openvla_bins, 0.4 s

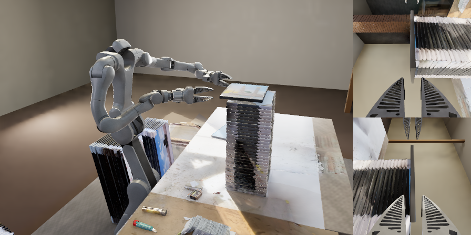R 207 -144 1888, 98 -7 19, 0 -94 -34, 42. L 375 -248 2170, 56 29 -78, 0 94 34, 42. Camera 1095, 0 -94 -34

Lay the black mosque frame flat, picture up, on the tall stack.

128 128 128 128 128 128 94 128 128 128 128 128 128 93
